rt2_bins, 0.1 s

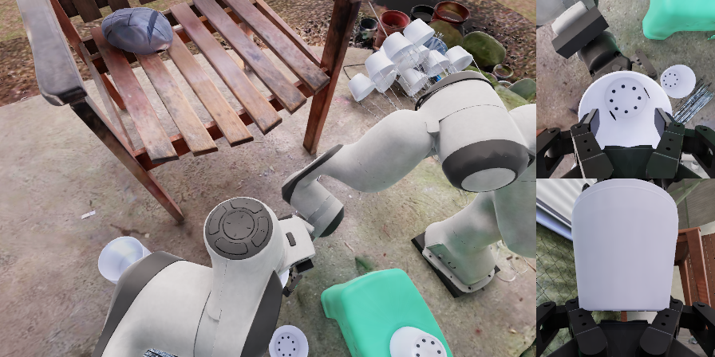R 117 129 279, -40 77 49, 88 47 -2, 62. L 128 110 354, 2 -8 -100, -99 12 -3, 62. Camera 18 156 969, 42 -22 -88, -45 -89 0

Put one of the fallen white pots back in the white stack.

0 128 128 128 128 128 128 69 128 128 128 128 128 128 68
